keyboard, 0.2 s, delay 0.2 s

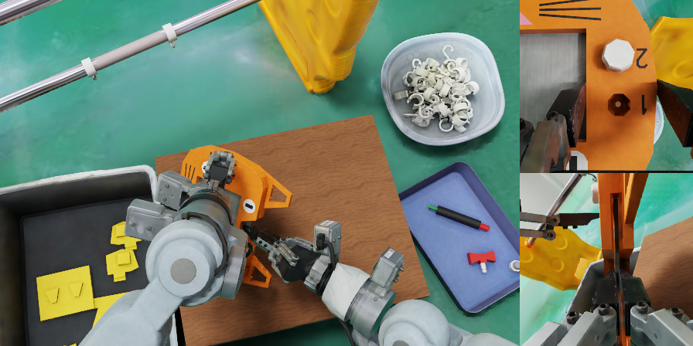R -18 910 249, -79 21 57, 54 69 48, 4. L -57 867 331, 7 75 65, 20 -65 73, 55. Camera 1193, 0 94 35, 100 0 0

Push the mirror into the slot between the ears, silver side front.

R> a1 r2 s1 z12 L> a2 f1 w1 x14
